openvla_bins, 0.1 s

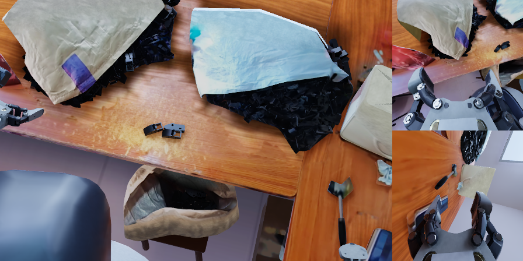R 347 285 1251, 6 -71 70, 3 -70 -71, 70. L -411 -77 1288, 40 -42 81, 87 44 -21, 126. Camera 1364, 0 -39 -92

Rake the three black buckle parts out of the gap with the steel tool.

done
